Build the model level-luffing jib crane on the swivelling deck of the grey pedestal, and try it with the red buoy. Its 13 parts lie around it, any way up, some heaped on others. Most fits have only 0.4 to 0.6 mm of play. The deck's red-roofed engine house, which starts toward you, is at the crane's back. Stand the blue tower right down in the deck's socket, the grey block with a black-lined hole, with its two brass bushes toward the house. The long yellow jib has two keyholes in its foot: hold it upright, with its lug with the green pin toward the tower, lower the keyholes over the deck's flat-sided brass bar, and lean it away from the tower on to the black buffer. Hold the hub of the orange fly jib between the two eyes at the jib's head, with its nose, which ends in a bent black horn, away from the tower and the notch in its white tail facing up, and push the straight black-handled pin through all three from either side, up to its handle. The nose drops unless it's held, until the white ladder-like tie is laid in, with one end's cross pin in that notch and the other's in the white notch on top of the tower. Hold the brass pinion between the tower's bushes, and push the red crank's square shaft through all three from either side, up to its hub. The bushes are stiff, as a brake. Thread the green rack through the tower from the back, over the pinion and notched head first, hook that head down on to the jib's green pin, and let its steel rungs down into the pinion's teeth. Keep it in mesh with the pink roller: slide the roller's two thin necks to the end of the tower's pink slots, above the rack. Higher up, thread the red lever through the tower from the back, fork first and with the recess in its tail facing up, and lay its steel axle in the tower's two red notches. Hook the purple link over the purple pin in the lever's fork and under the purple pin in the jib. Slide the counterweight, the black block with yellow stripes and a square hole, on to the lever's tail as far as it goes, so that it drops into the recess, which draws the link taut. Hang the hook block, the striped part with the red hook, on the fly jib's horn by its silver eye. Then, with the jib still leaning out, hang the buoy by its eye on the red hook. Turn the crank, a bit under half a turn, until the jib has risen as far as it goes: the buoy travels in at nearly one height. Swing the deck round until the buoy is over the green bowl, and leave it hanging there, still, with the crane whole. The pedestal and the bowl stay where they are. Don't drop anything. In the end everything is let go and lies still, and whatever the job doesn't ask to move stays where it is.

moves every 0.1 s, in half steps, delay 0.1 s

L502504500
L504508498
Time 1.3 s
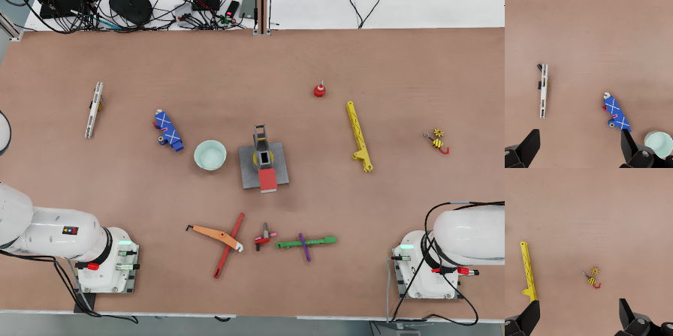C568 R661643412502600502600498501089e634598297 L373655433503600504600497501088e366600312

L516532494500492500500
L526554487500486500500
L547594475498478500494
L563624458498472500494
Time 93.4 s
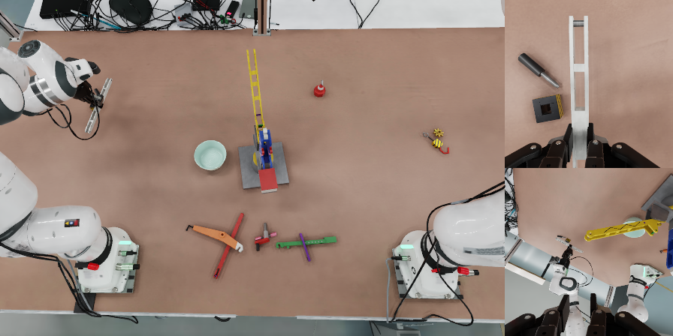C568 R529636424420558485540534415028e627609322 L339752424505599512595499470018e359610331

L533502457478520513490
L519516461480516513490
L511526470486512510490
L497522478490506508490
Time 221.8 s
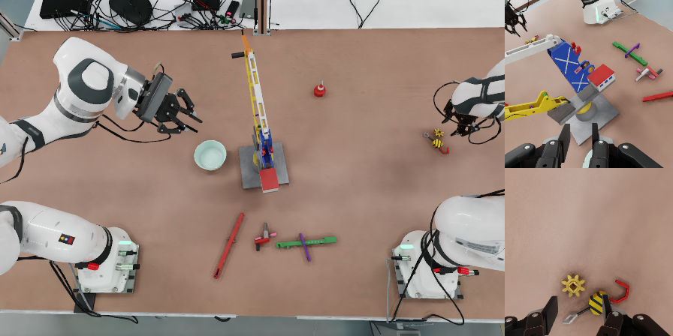C568 R671751389501600499531499405054e643603309 L452689362571569483455526415028e364598269

R498508514
R500504506
hold
R498496496
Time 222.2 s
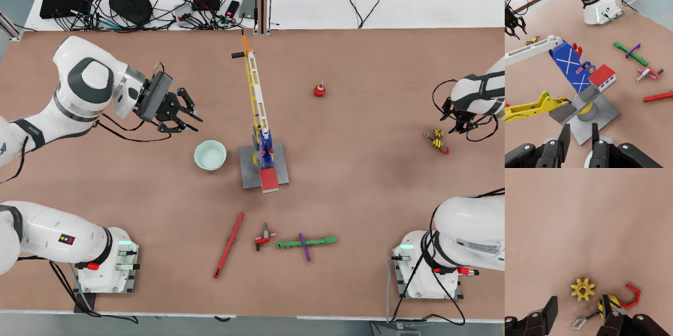C568 R671752392499600500532500405054e644605311 L453688362571569483455526415028e364598269

R498494496
R498494496
R498494496
R498494496
R498494496
R498494496
R498494496
R498494496
R498494496
R498494494
R498496494
R498498492
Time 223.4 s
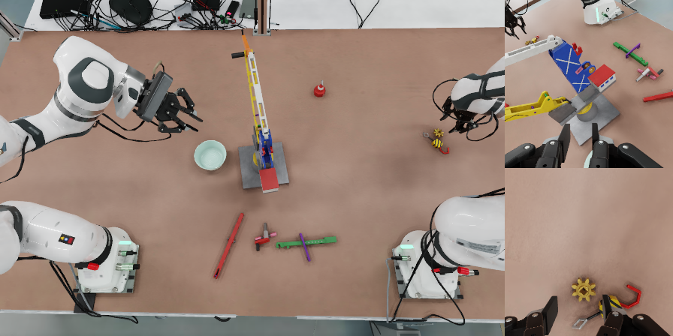C568 R671752392499600500531500405054e644605311 L453688362571569483455526415028e364598269

R498498492
R498500494
hold
hold
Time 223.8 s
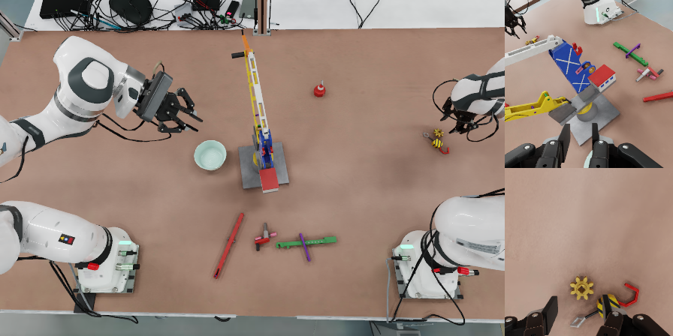C568 R671752391500600500531500405054e644604311 L453688362571569483455526415028e364598269

hold
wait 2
R500500502500494500500
R500500502500490500500
R500502502500470500500
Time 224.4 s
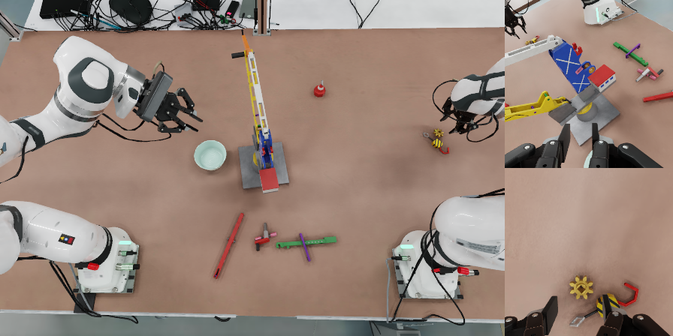C568 R671752391500600500532500405054e644604311 L453688362571569483455526415028e364598269

R500504500500450500500
R502508500500432500500
R504510500500420500500
R506512498500416498500
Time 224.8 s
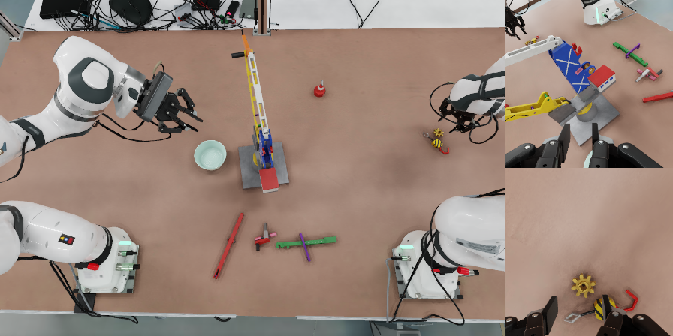C568 R670752391499600500555501417054e644604311 L453688362571569483455526415028e364598269

R506516500500414498505
R506524500500428498505
R508532502500442498505
R510546504500462496500
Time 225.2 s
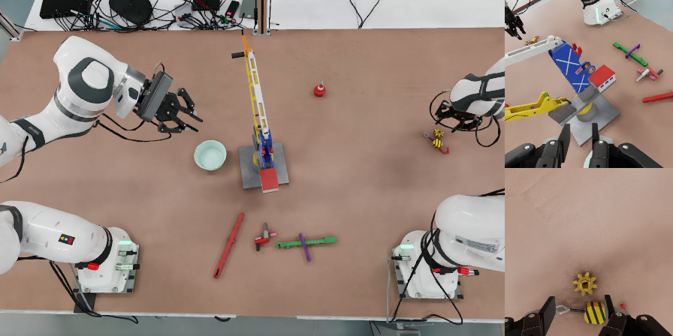C568 R669752391498600500583501445059e645604310 L453688362571569483455526415028e364598269

R512556506500478496500
R510566508500488498500
R510570510500492498500
R512564510
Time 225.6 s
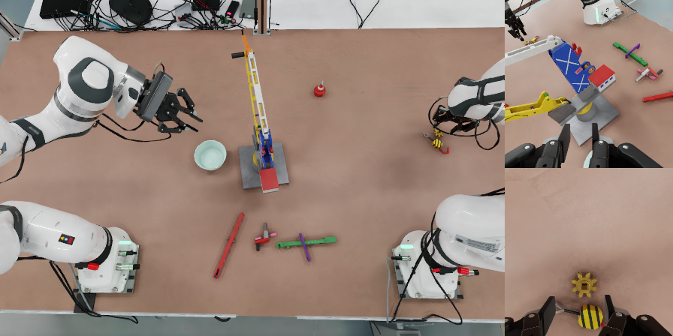C568 R669756390499600500589501454059e646605312 L453688362571569483454526415028e364598269

R516558512
R516548512
R516542514
R516534516
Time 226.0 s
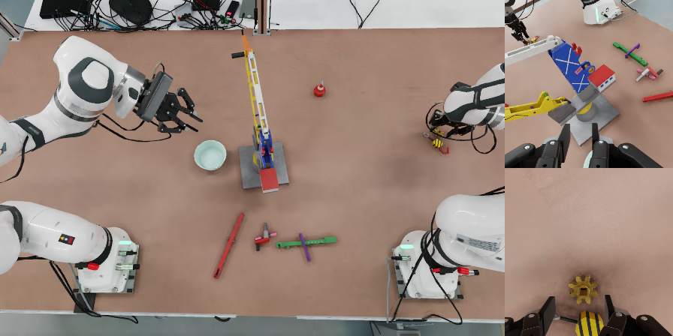C568 R669761389499600500590501456059e649608315 L453688362571569483454526415028e364598269

R514530516
R514526516
R515526518
R515526518
R515526518
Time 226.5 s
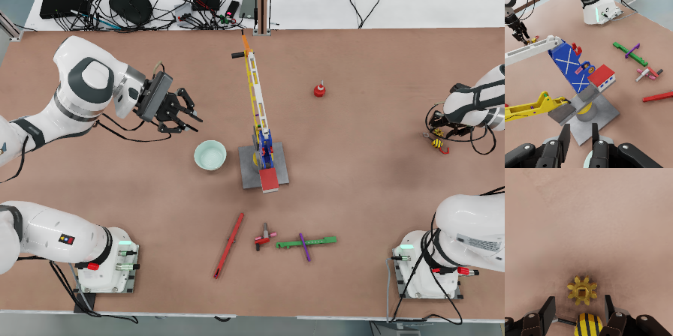C568 R669762389499600500590501456059e650608316 L453688362571569483454526415028e364598269

R510524516498500498460
R506520512498502500460
R502512508500502500460
R500502504500500500460
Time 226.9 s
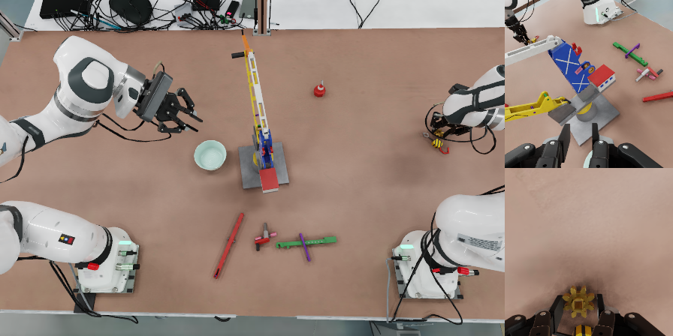C568 R670765391500600500590500456039e651610319 L453688362571569483454526415028e364598269

R498494496500500500464
R498494494500500500464
R498494494500500500464
R498494494
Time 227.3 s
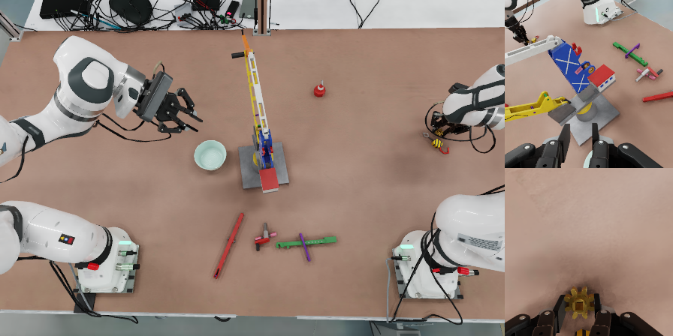C568 R671765392500600500590500456036e652611319 L453688362571569483454526415028e364598269

R498494494
R498494494
R498494494
R498494494
R498494494
R498494494
R498494494
R498494494
R498494494
R498494494
R498494494
R498494494
R498494494
R498494498
R500494500
R500496502
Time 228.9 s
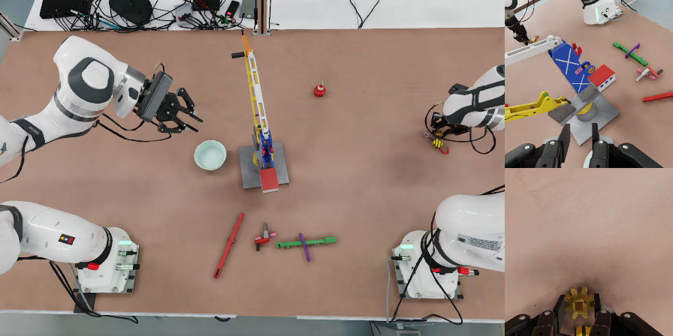C568 R670765391500600500590500456036e651610319 L453688362571569483454526415028e364598269

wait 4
R500500500
R500498502
R500484502
R500472502
R496446498
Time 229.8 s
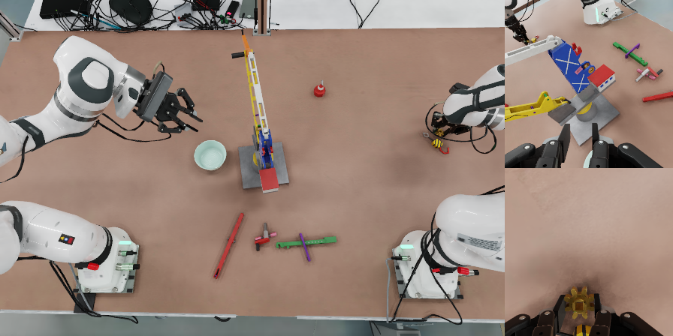C568 R670764391500600501590500456036e651609318 L453688362571569483454526415028e364598269

R492424494496500502490
R465414483492496506490
R441412474488492512490
R399422461485488520490
